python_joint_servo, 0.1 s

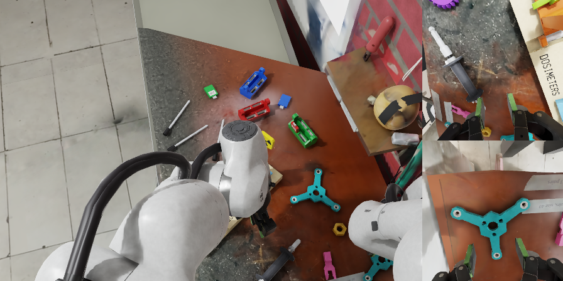R joints -24 -2 -15 -165 -1 163 141, 275 -443 49, 0 1 -100, -5 100 1, 63. L joints -30 19 -11 -123 -15 135 -131, 386 -157 98, -23 -13 -96, 94 21 -25, 38. Camera 2 62 1208, 50 -13 -86, -25 -97 0
right.servo_j([-0.412, -0.035, -0.260, -2.888, -0.021, 2.850, 2.466])
right.gripper.move(0.063)
left.servo_j([-0.523, 0.328, -0.186, -2.140, -0.267, 2.352, -2.280])
left.gripper.move(0.038)

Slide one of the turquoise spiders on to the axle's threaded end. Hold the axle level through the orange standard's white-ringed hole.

right.servo_j([-0.412, -0.035, -0.259, -2.888, -0.028, 2.850, 2.473])
left.servo_j([-0.558, 0.314, -0.187, -2.205, -0.291, 2.407, -2.403])
